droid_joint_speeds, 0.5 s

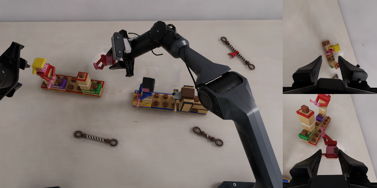R joints 20 149 -129 49 54 -100, 469 101 75, 8 75 -66, 95 14 28, 49. L joints 4 74 -51 -3 39 -57, 323 328 211, 57 3 -82, 74 -45 50, 50. Camera -4 8 698, 47 -1 -88, -2 -100 0

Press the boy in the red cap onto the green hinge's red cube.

[0.27, -0.28, 0.03, -0.72, 0.09, -0.03, 0.93, 0.00, 0.00, 0.00, 0.00, 0.00, 0.00, 0.49]
